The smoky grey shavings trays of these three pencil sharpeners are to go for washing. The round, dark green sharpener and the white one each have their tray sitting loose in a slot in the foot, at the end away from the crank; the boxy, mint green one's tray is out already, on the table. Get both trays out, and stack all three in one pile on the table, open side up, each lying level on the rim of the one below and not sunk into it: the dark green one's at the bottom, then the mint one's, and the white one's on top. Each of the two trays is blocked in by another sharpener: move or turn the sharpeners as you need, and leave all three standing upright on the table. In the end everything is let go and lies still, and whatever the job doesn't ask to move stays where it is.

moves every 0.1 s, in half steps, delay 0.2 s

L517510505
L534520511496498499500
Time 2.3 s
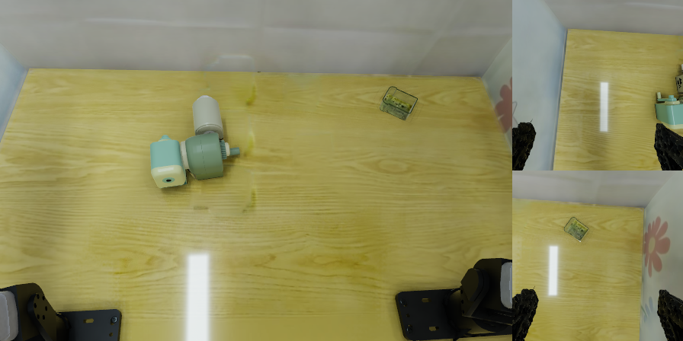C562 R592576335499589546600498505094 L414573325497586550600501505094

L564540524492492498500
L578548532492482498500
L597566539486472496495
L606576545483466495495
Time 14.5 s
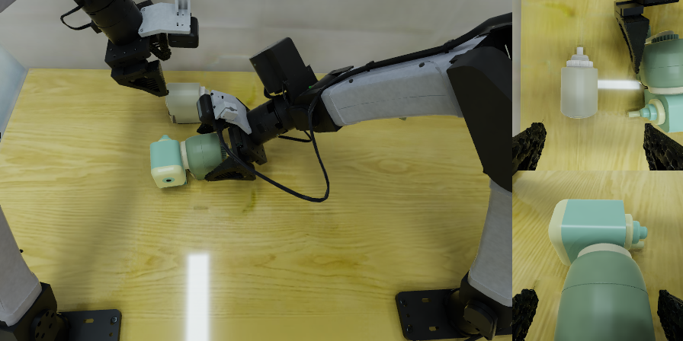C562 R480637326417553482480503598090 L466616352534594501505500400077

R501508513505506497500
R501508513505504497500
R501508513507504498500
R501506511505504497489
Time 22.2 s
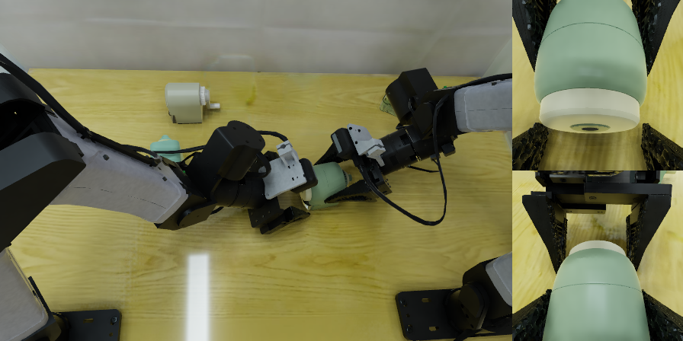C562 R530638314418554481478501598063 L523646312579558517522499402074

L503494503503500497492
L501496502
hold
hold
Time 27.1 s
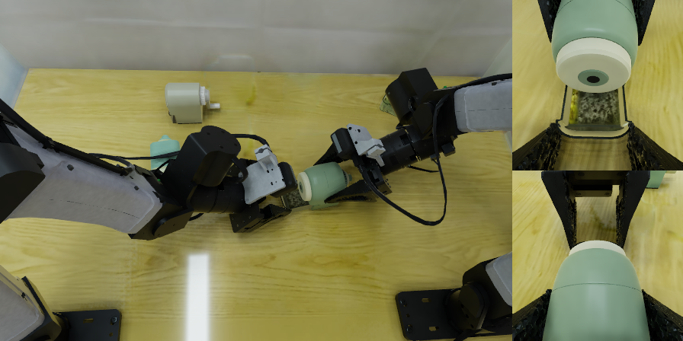C562 R530638314418554481478501598063 L515644310579558520524501403053

L487502494
L487500494
L487500494
L489500495
L492500498
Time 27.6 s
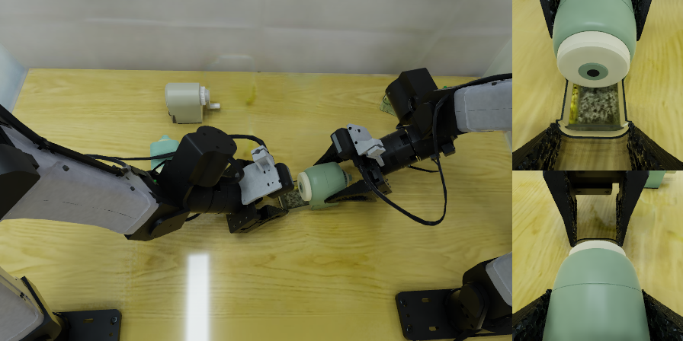C562 R530638314418554481478501598063 L514645310580557519523501403053

hold
hold
hold
hold
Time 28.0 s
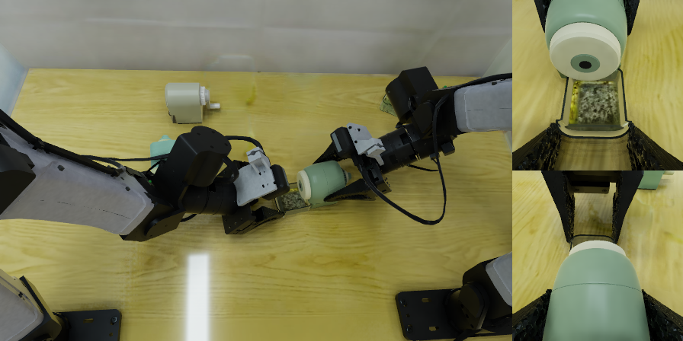C562 R530638314418554482478500598063 L513645309580557518521500402053

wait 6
L501500502500498500521
L501500502500498500521
L501498502500498500515
L506492508
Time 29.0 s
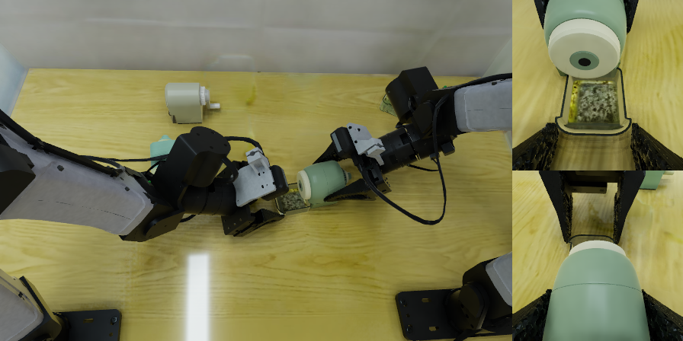C562 R530638314418554482478500598063 L512646308580558517521499402072

L508490508
L508490508
R501492498 L498474508
R501484498 L488456507
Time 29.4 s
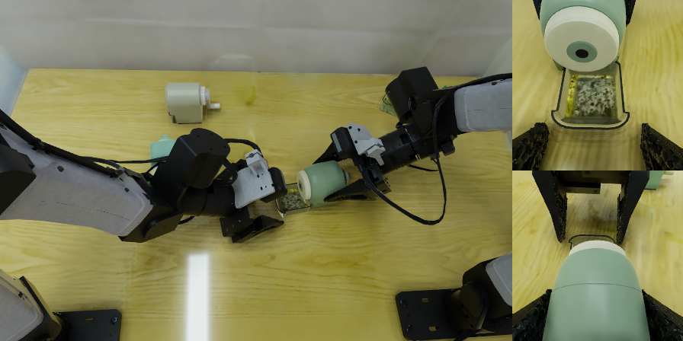C562 R530638314418554481478500598063 L512646308579558517522499402073

R502480501 L465434505500506500500
R503474503 L449422498495514503500
R523480508 L427422501493528504500
R541486511 L416422504493538504500
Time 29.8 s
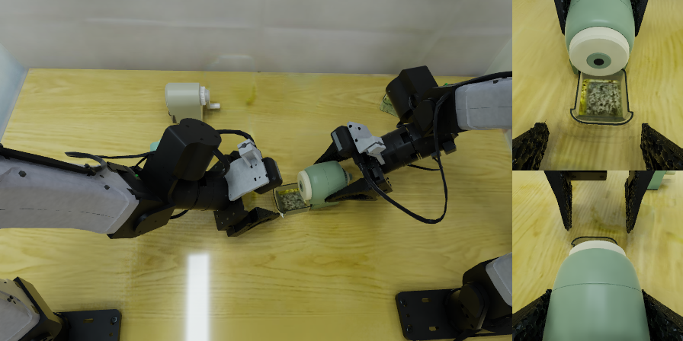C562 R530636314418554480478502598063 L505636312579558519524499403073

R569492521502518501490 L398440508493544502500
R587500524500534500490 L390454499492550500500
R595504517498548499490 L388470507491546495500
R593504507500554500490 L391476518491540494500
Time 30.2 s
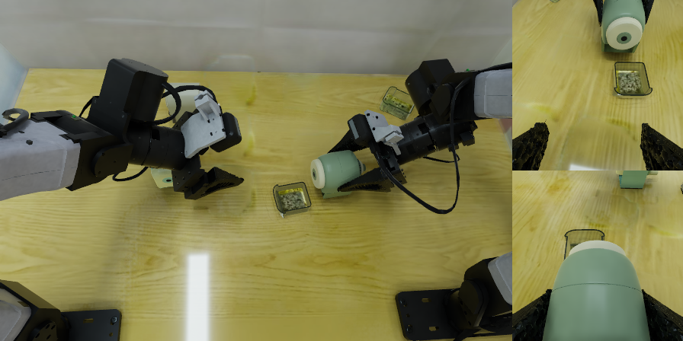C562 R541634320416554493492500600063 L487625323579560513516501401073

R576506502502544499490 L395486529490534491500
R561510510506534500490 L397484536491530487500
R543518516504522499490 L399490551493526486500
R533524515502514499490 L400496562496522484500
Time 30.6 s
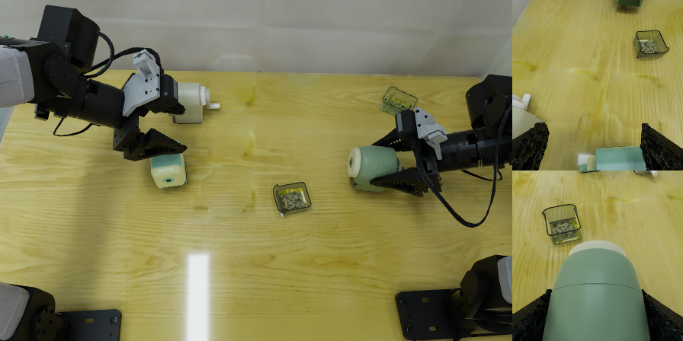C562 R553634322417554513515500599063 L469624335578562508509501400073

R517526505500508500490 L406516578500514485500
R507532496496504501490 L411532590504506486500
R502528492 L449544567500502485500
R502524492 L482550543497502487500
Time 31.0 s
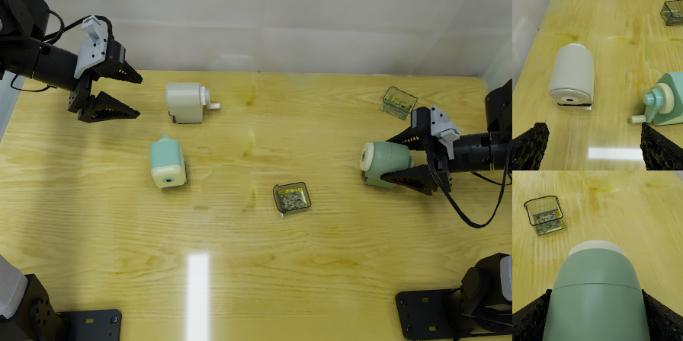C562 R557636323418554518521500598063 L447629356578561509507506400073

R502518494 L525544501490506485500
R502516494 L548534482490510485500
R502516494500500500514 L546518482492508485500
R502516494500500500513 L541514480492508485500
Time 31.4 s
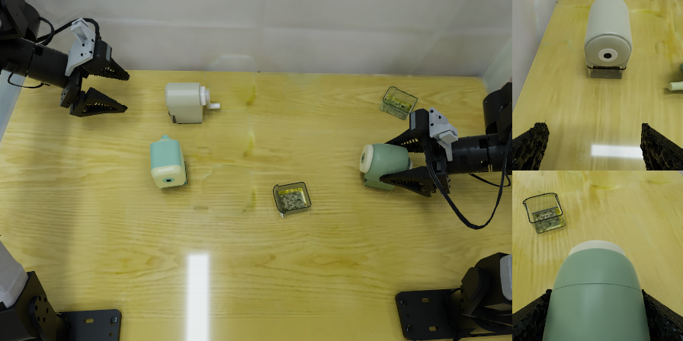C562 R557636323418554517521501598063 L445636359579561508508504400073

R502514494500500500509 L529508485492504485500
R502512494 L525506486492504485500
R501508498 L525506486492502485500
L523506485492502485500
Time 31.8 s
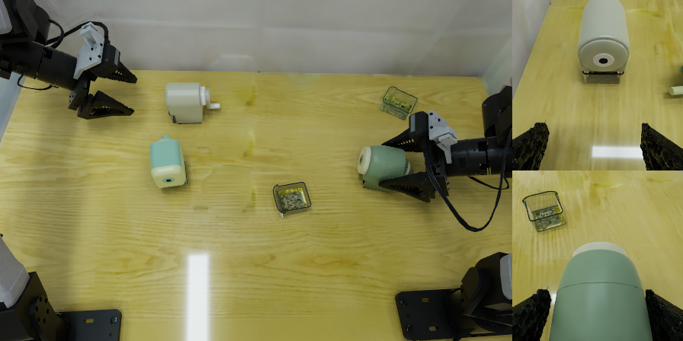C562 R557638323417553518522501598074 L447636358579561507506504400073

R500502500501500498520 L521506485491502487500
R501502498501500498520 L515504490494502492500
R501502498500500500510 L510500492495502495500
L504498493
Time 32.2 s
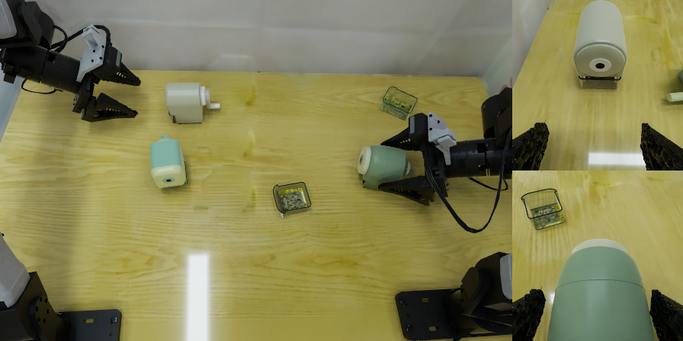C562 R557638323417553518522501598093 L449637357582557505505501400073

L502500494
L500500494
R502482499 L500500494
R504462499 L499500496
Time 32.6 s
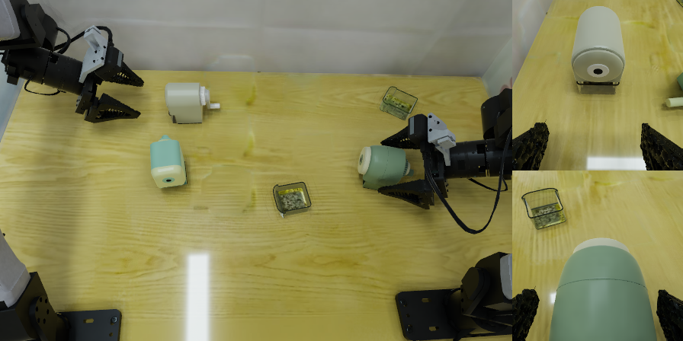C562 R557638323417553518521501598093 L450637357583556504505501400073

R510428492494500498500
R515398490492498498500
R534398499487506486500
R546418500480512476500
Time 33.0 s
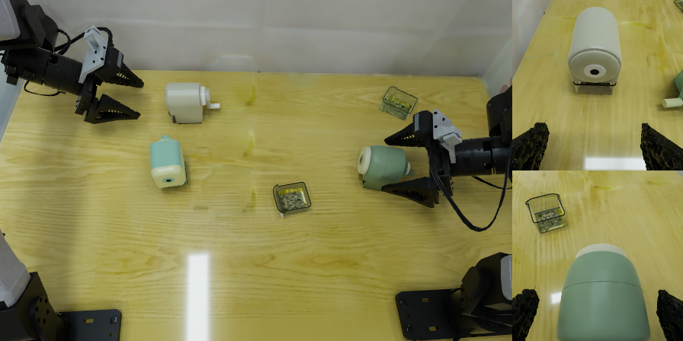C562 R559631324417553519522499598093 L450637356583556504505499400073

R573460522466526458495
R597490549456540440495
R599500577454548432490
R596504597455550428492
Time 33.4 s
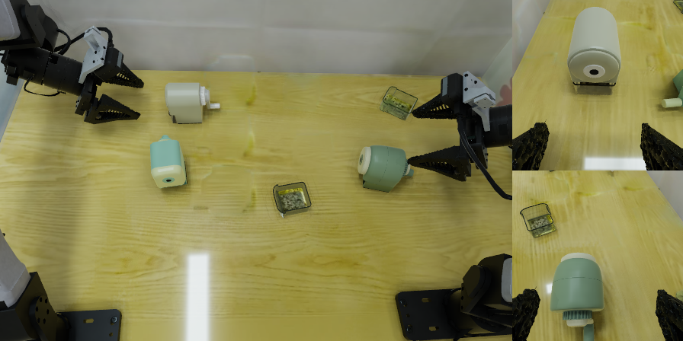C562 R568621330429566524530499595089 L450637356583556503505499400073

R571506619464544434489
R551506638475538441493
R524526625483528454494
R506540607491520466500
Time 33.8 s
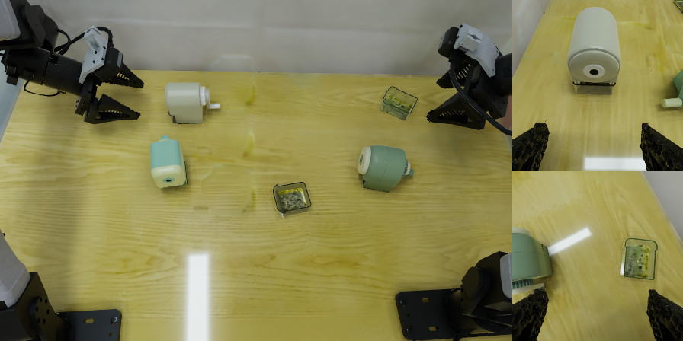C562 R578621353459588522547500588075 L450637356583556503505499400073

R501550556490514477500
R507550527492512483500
R512526516497510487500
R511512511501508490500
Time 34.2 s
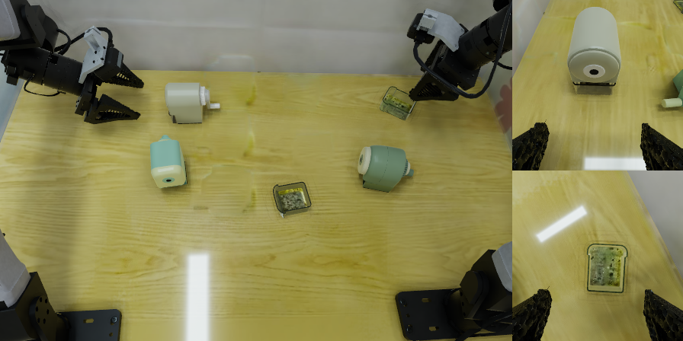C562 R577629360467593516551503586073 L450637356583556503505499400073

R509510511501506490500
R508510508498506491500
R507510506498506491500
R507510506498506491500
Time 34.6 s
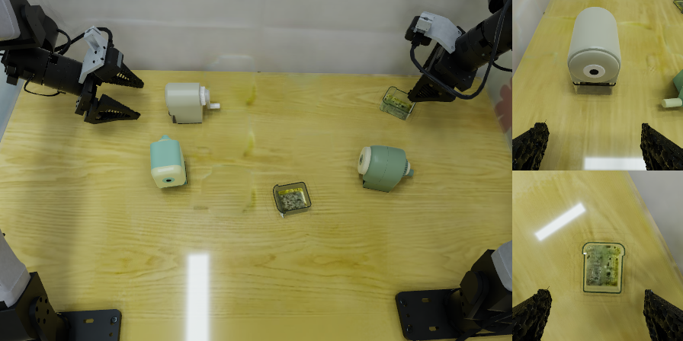C562 R578630360468593517552502586073 L450637356583556503505499400073

R504506507500504494500
R503504505
R503502503
hold
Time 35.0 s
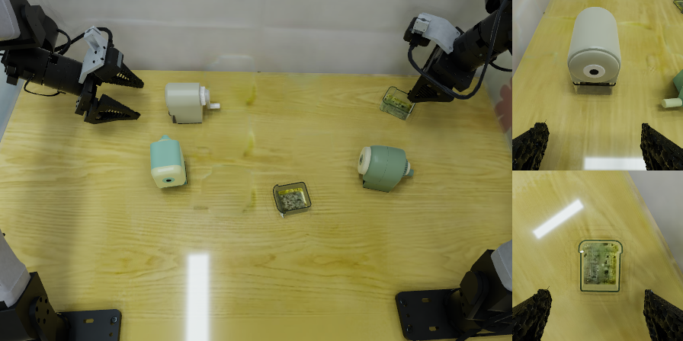C562 R578631361471594517553501585073 L450637356583556503505499400073

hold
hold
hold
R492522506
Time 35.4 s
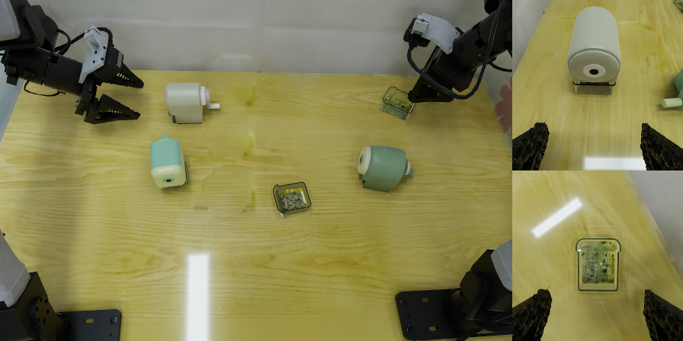C562 R579631361472594517554501584073 L450637356583556503505499400073

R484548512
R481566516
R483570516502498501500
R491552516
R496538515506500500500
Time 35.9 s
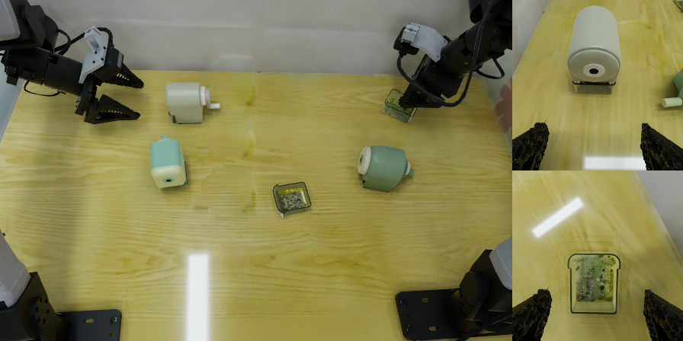C562 R576640362471595515553502585073 L450637356583556503505499400073

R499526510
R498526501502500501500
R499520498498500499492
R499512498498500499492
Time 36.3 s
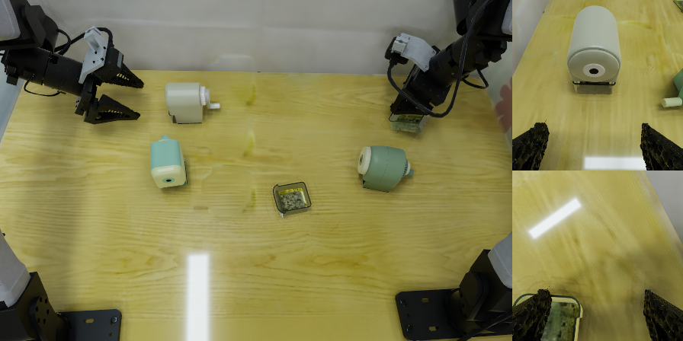C562 R576645364471594517553500585071 L450637356583556503505499400073

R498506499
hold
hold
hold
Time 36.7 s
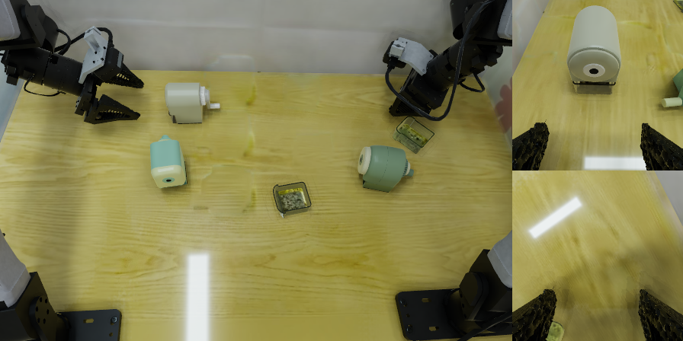C562 R575646363472594517553501585066 L450637356583556503505499400073

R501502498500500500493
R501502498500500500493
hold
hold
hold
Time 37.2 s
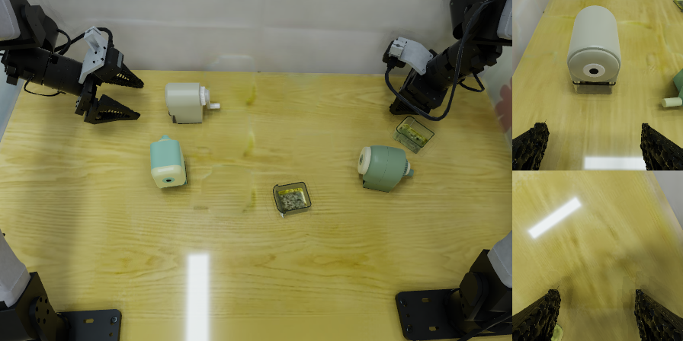C562 R575646364472594517553500585060 L450637356583556503505499400073

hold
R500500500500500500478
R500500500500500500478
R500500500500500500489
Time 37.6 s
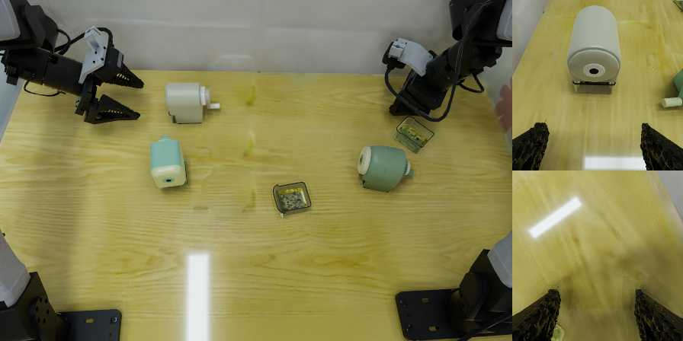C562 R575646363472594517553501585049 L450637356583556503505499400073

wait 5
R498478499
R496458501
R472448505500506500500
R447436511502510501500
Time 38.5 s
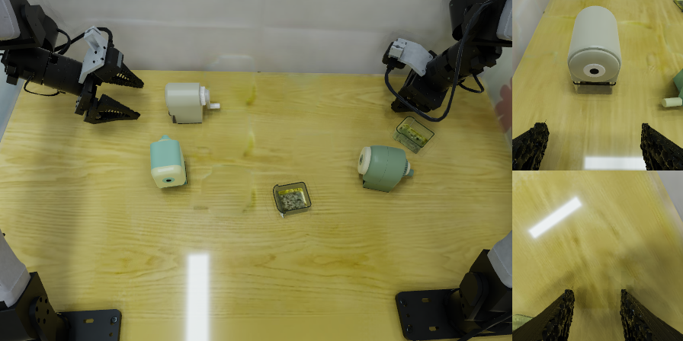C562 R575646363472595516553501585038 L450637356583556503505499400073

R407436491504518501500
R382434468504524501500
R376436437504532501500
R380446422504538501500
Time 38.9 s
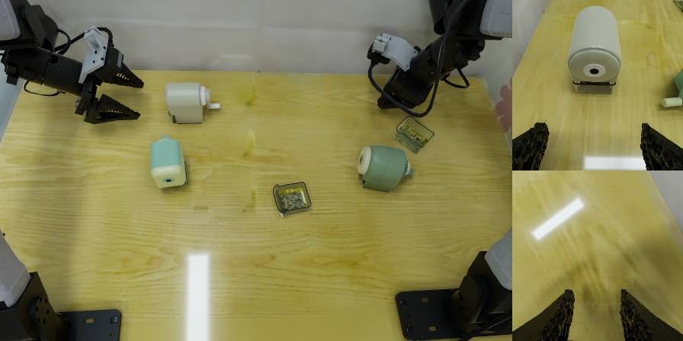C562 R562642361473595515555502583038 L450637356583556503505499400073

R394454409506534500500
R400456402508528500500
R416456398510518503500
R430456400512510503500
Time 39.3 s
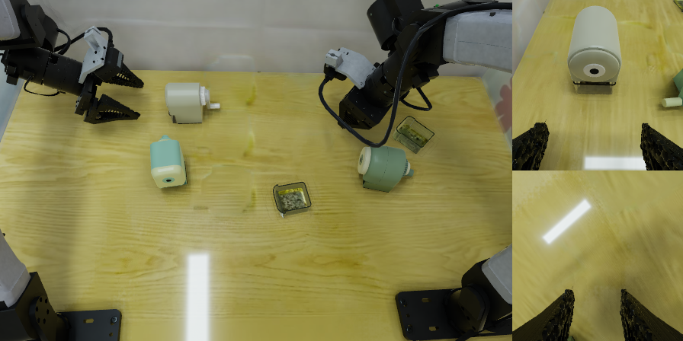C562 R541638342476596515562503579038 L450637356583556503505499400073

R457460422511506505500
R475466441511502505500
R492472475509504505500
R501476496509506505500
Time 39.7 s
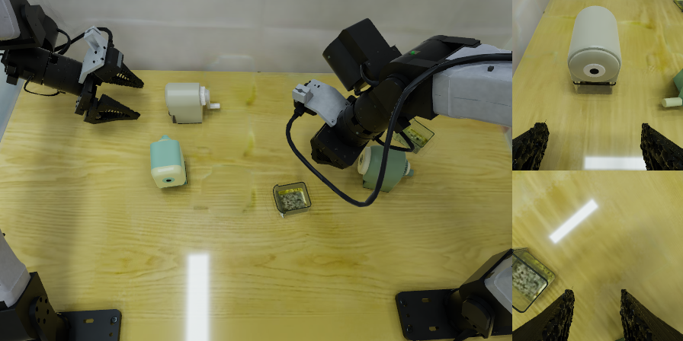C562 R530635324475596516560502580038 L450637356583556503505499400073

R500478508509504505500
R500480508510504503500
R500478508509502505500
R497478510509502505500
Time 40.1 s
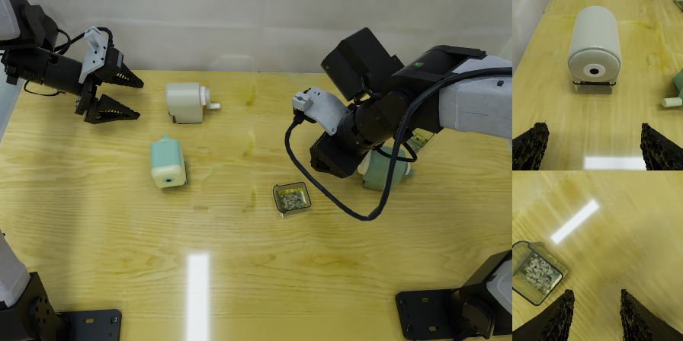C562 R531635324476596517562502579038 L450637356583556503505499400073

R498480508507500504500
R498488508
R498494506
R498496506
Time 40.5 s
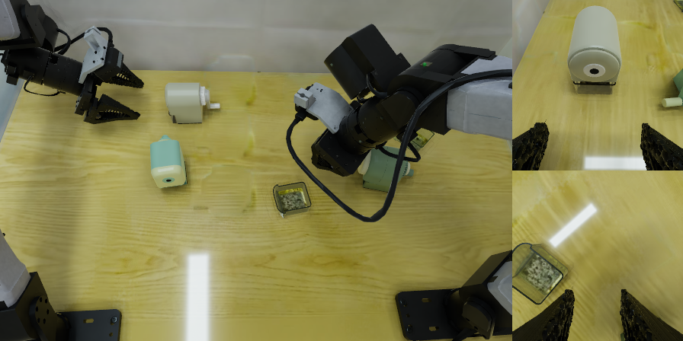C562 R531632324474595519562501579038 L450637356583556503505499400073

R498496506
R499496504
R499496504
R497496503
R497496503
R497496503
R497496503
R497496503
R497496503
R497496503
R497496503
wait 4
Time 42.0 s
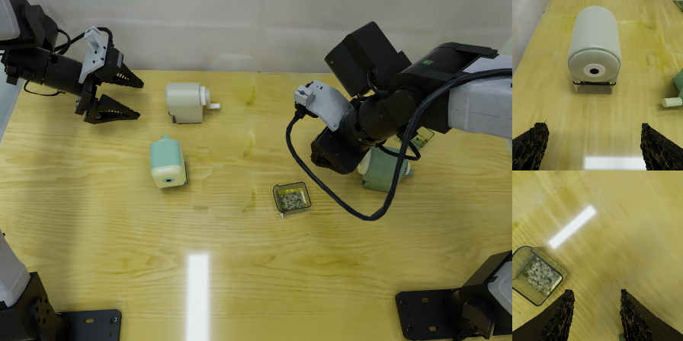C562 R530632325474594520562500579038 L450637356583556503505499400073

R510490517
R518478534500502500500
R549466557499500498508
R579470561493498494508
R616488554488494492514
R634504541483488493510
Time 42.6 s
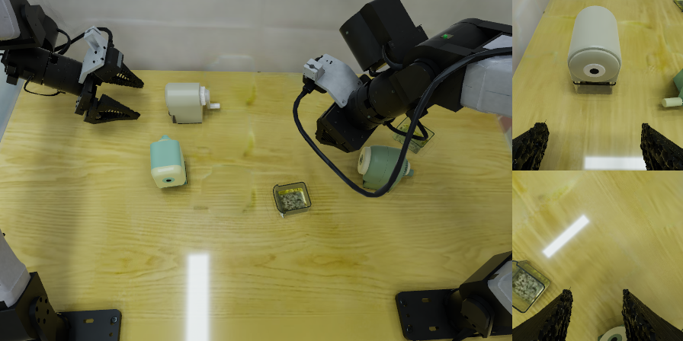C562 R536623337473592529565495576045 L450637356583556503505499400073

R644518527485488496515
R644526518487486501511
R635536499491494504512
R627544489493502504507
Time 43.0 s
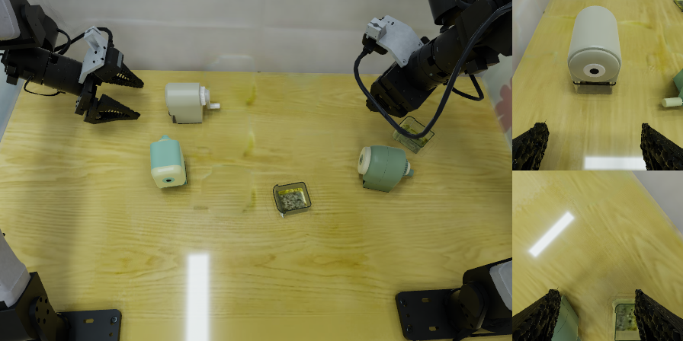C562 R566621349479593531569492572066 L450637356583556503505499400073

R579562461486502507500
R537580442477500508500
R500566448478494511500
R487544465487494511500
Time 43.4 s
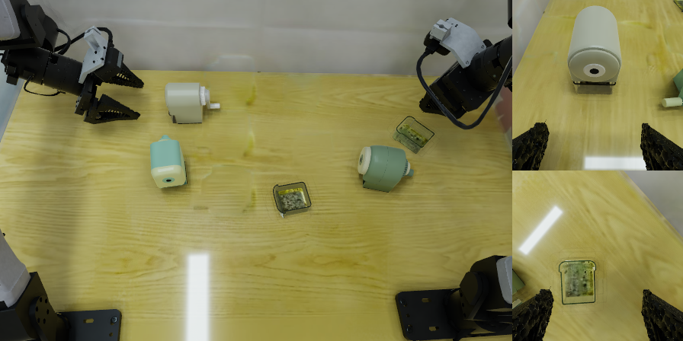C562 R582627347482594529573493568071 L450637356583556503505499400073

R485530477491494510500
R485530477489496509500
R485528477489498509500
R487526478489498511500
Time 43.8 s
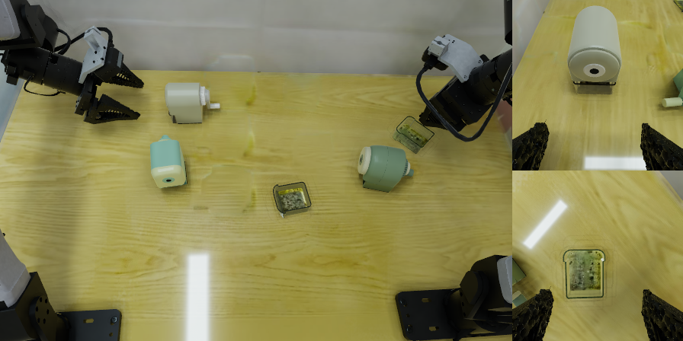C562 R581629346481594528572494569071 L450637356583556503505499400073

R489524480489498509500
R493516486492498506500
R494510490495500503500
R498504493
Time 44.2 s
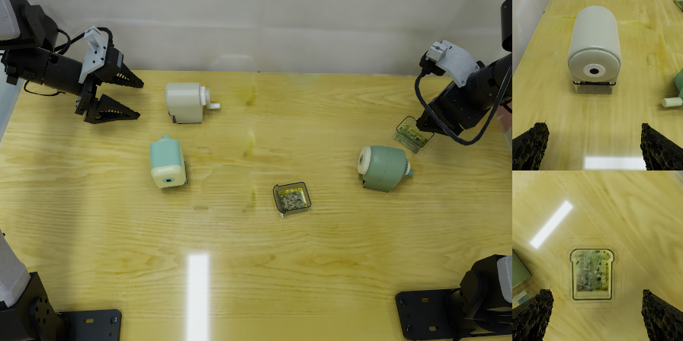C562 R580631344477594525571499570071 L450637356583556503505499400073

R499502496
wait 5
R498524501
R494550507
R494562515
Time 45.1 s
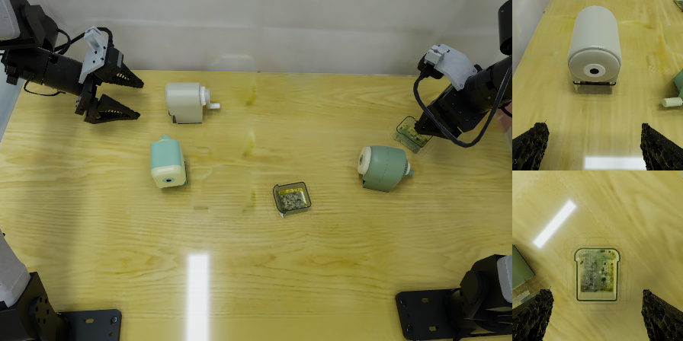C562 R580634343476595523571501570071 L450637356583556503505499400073

R495560526506500500500
R497542532511500499500
R497530532513500499500
R497522526511500499500
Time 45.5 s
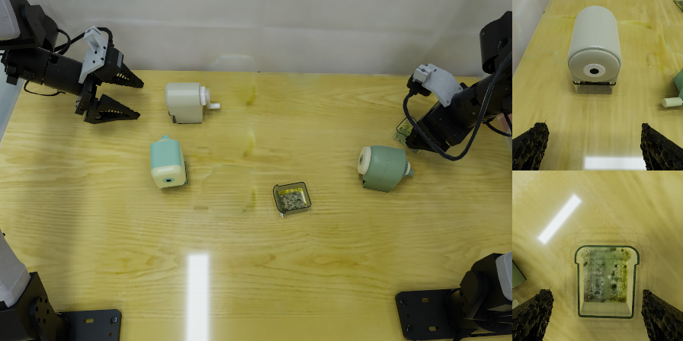C562 R579643342476595519571503570071 L450637356583556503505499400073

R497520518506500500500
R496512514506500500495
R496504514506500500495
R496500514
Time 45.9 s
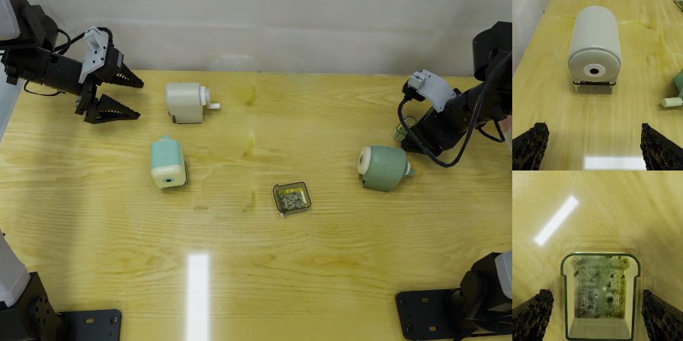C562 R580647343476595521571502570068 L450637356583556503505499400073

R496498514
R496498514
R495498511
R495498509502500501492
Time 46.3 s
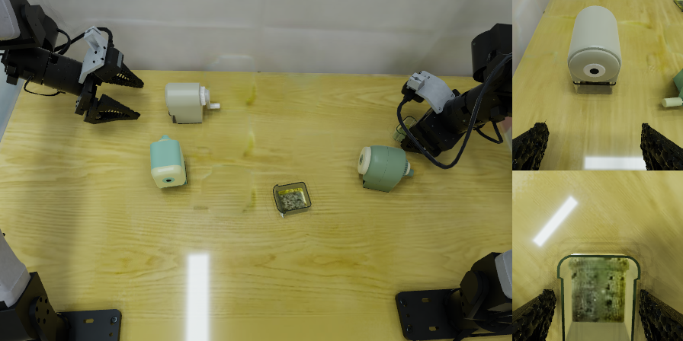C562 R580647344477595522571501570067 L450637356583556503505499400073

R498500506502502501492
hold
hold
hold
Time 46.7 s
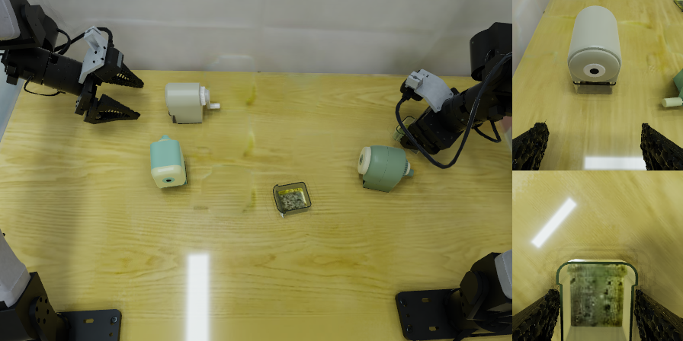C562 R579647345477594523571500570059 L450637356583556503505499400073

hold
R501500498498500499478
R501500498498500499478
R501500498498500499489
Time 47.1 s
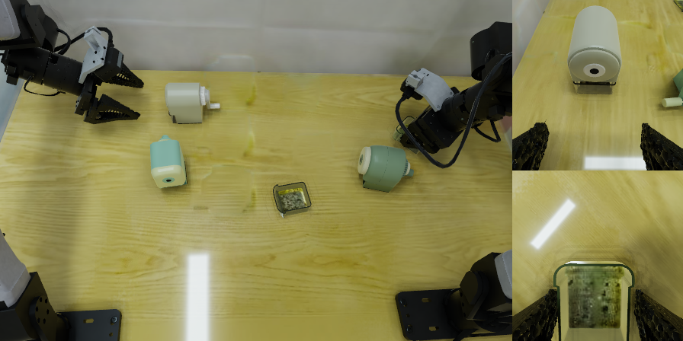C562 R579647345477594524571500570047 L450637356583556503505499400073

R501500498498500499493
R501500498498500499493
R501500498498500499493
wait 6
R499484502
R499468502
R492436490496502499490
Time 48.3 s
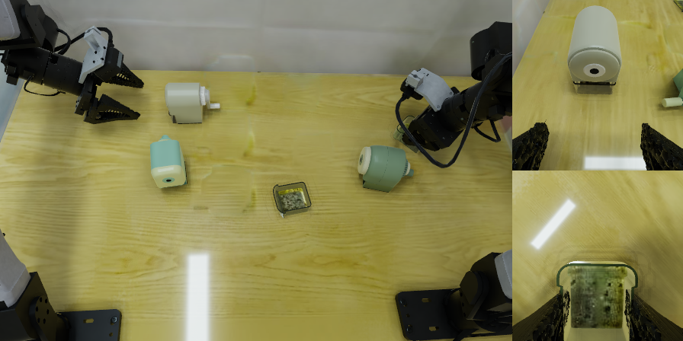C562 R579646345476594523571501570045 L450637356583556503505499400073

R485410479492506500490
R465374468492514498490
R452350462495522496490
R427360447499530496490
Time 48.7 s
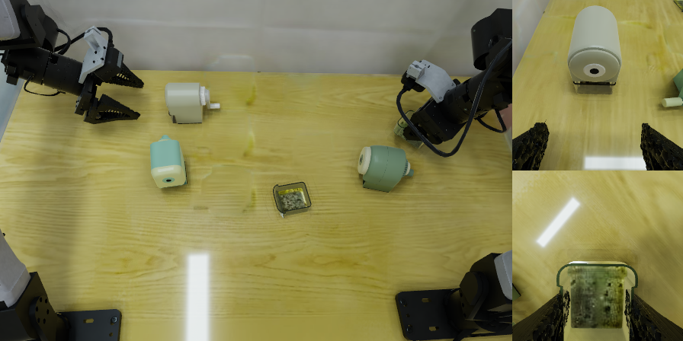C562 R576637344476595520572504569045 L450637356583556503505499400073

R415382433502536494490
R397422420504534499490
R390442424510532501490
R385478421515524506490
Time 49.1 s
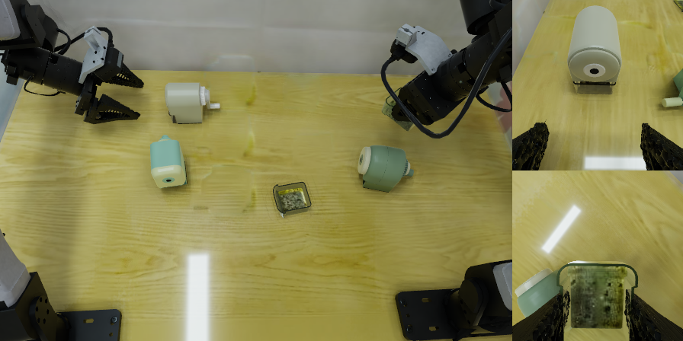C562 R558618337478595524576502564045 L450637356583556503505499400073

R385512413514516508490
R415556410509508505490
R436574423510504503490
R471572447508504500490
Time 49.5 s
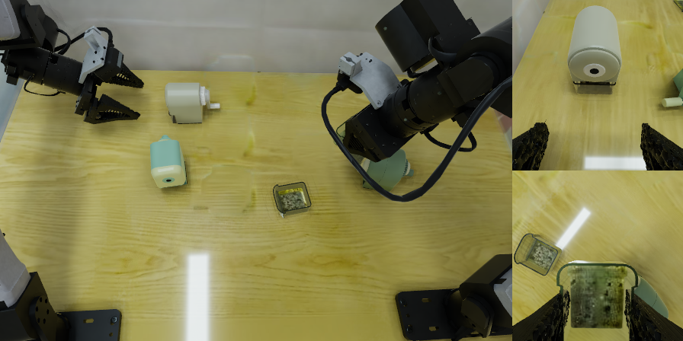C562 R535623315477595521574503567045 L450637356583556503505499400073

R491558464508504500490
R495524496514506504490
R496500514515508506490
R494488523516506509490
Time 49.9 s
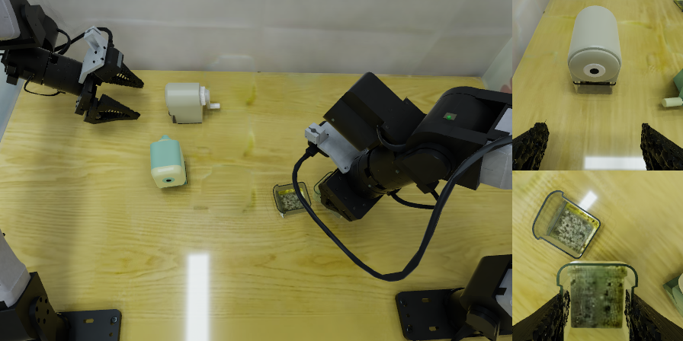C562 R534634305482597517573502569045 L450637356583556503505499400073

R496486522514506508490
R497488520515504506490
R499488518513504506490
R500490515511504505490
